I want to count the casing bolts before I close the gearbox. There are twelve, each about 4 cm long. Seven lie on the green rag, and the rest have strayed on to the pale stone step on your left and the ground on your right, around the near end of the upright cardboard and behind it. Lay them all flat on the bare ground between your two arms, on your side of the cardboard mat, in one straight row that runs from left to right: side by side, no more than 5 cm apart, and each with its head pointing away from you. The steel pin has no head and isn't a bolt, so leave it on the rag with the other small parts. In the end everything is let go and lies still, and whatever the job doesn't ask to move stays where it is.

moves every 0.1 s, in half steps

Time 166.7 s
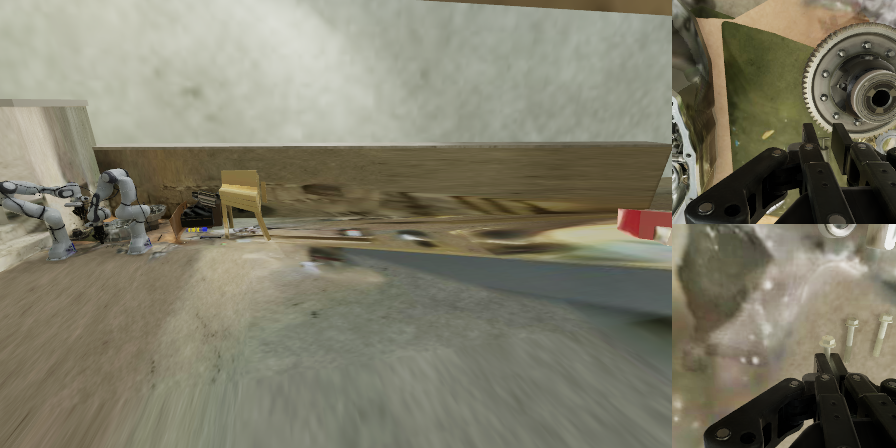C521 R000799895502599490598500519005e035642899 L000757943500600500402500481017e000663835

R492534506
R496524509
R497516512
R499506514
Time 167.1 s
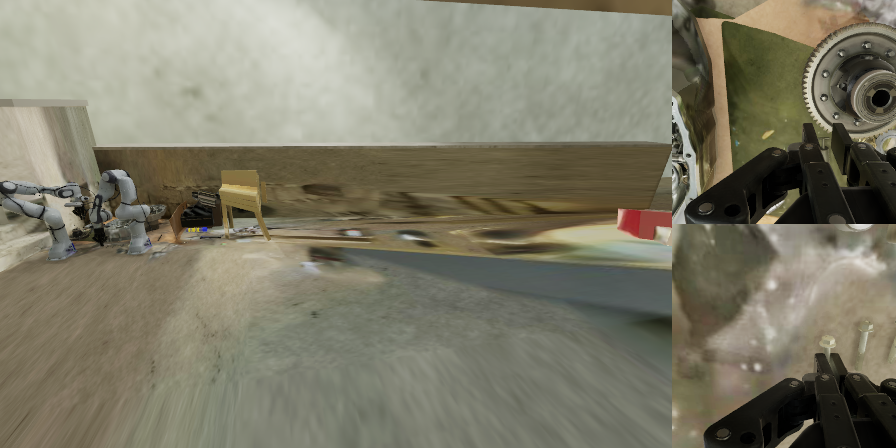C521 R000803894502599487598500519005e031645907 L000757943500600500402500481017e000663835

R500500516506502499495
R500498518506502499495
R500498518506502499495
R502498519506502499495
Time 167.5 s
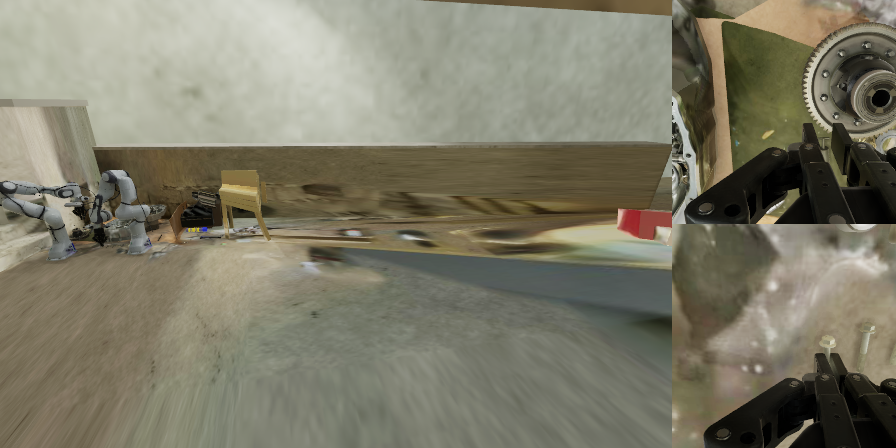C521 R000803894502599487598500519005e030646907 L000757943500600500402500481017e000663835

R503498515506502499495
R502498511
R503496507
R501496504
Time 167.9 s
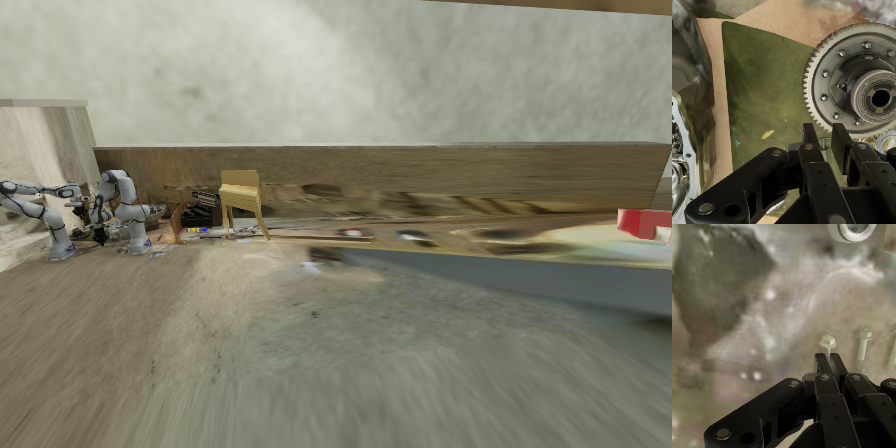C521 R000804895502599489598500518005e030646907 L000757943500600500402500481017e000663835

R501496504
R501496504
R503496505
R503496505
R503496505
R503496505
R503496505
R503498503
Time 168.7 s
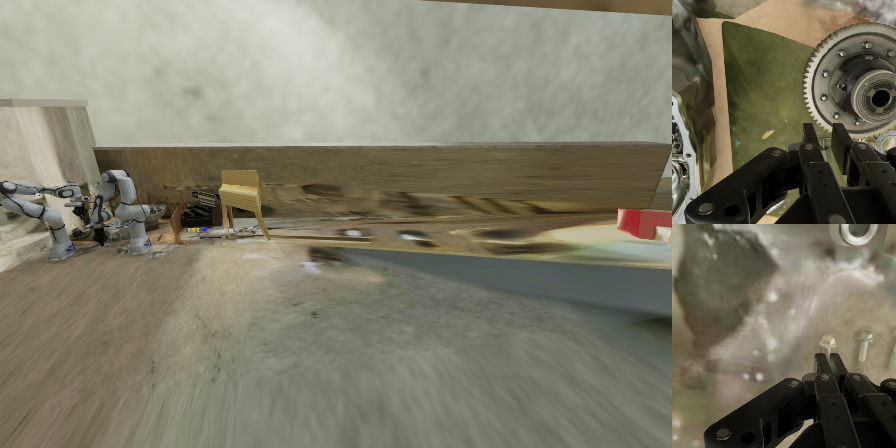C521 R000803896502599489598500518005e031645907 L000757943500600500402500481017e000663835

R506500501
R506500499
R507502497
R505502497
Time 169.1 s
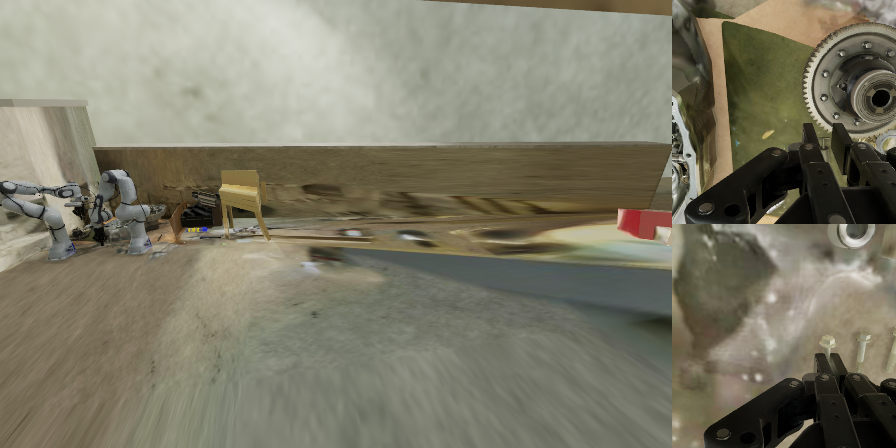C521 R000803896502599490598500518005e031645906 L000757943500600500402500481017e000663835

R504502499
hold
hold
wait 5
R502506500
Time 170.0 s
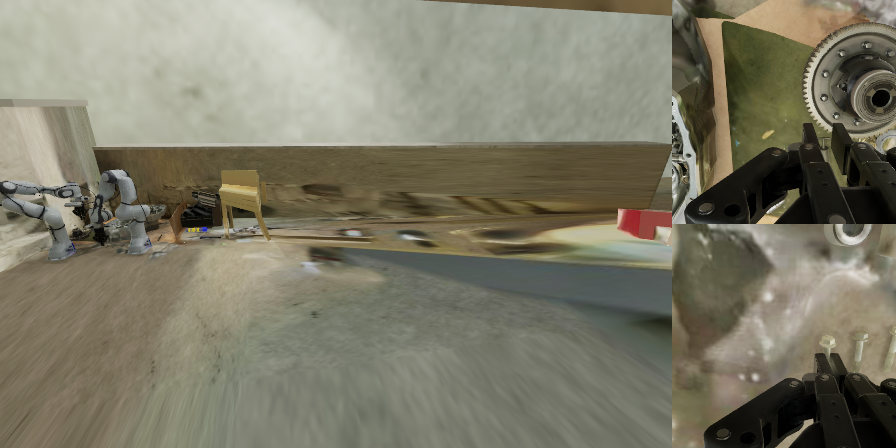C521 R000803896503599490598499518005e031645906 L000757943500600500402500481017e000663835

R504512499
R504516499
R503516495
R500514492
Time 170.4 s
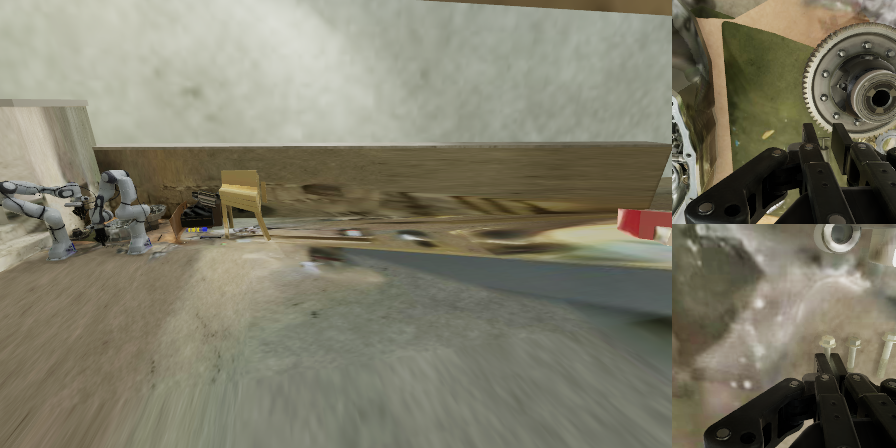C521 R000804897504600491598498518005e030645906 L000757943500600500402500481017e000663835

R498514489495498503495
R496512489495498505514
R494512488495500505512
R494512488495500503512
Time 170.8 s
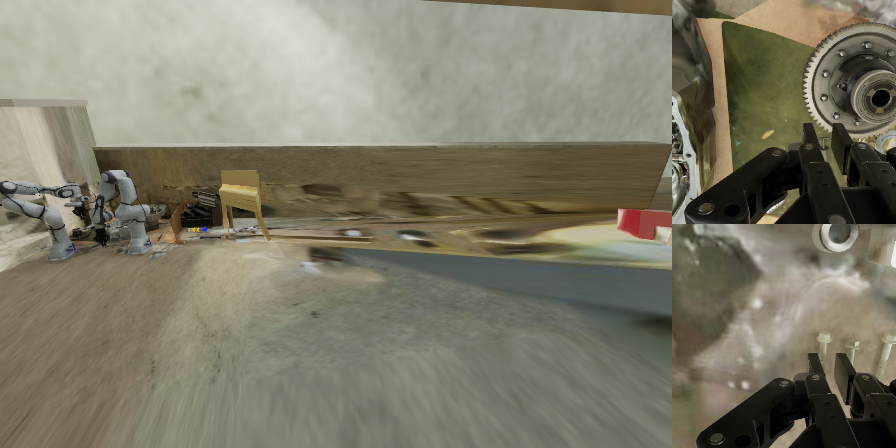C521 R000805897503600492598499518017e030646906 L000757943500600500402500481017e000663835

R494510488
R494494488
R494478488
R503452503494504499500
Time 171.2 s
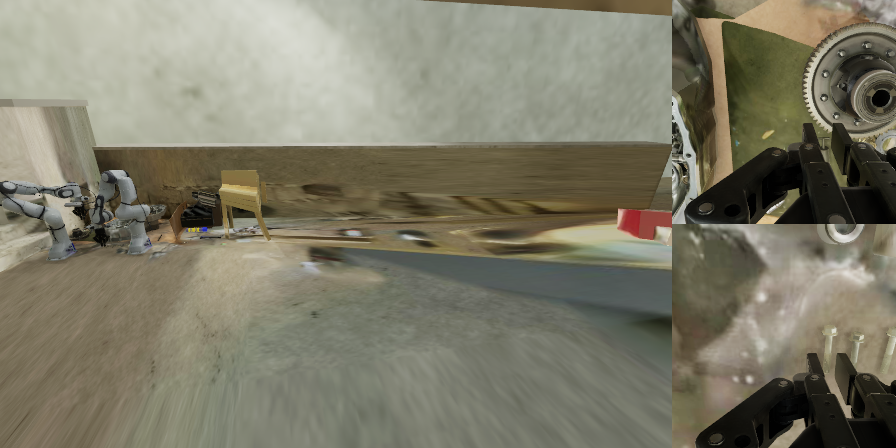C521 R000804895502599490598500517017e031645904 L000757943500600500402500481017e000663835

R516426522497508497500
R558422568500520490500
R595426605508530483500e584472289
R629428621510534482500e588490272
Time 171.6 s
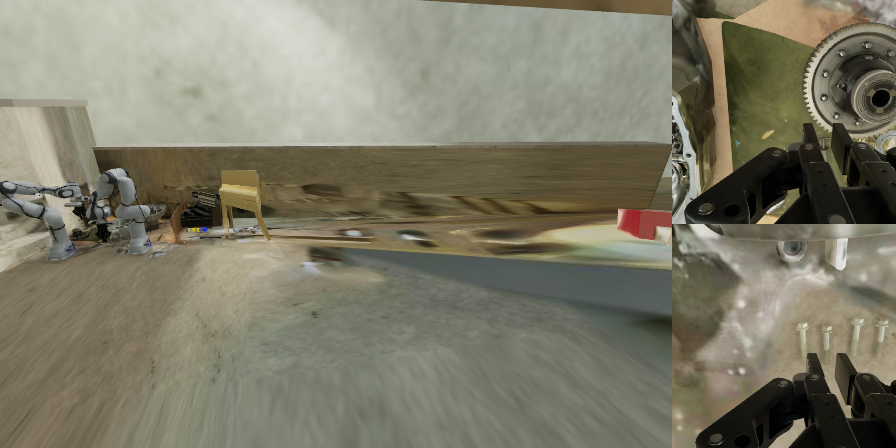C521 R000795901505598483600496505017e040641890 L000757943500600500402500481017e000663835

R642424618510536484500
R643420604509536488510
R640418589506536491510
R637420576503536495510
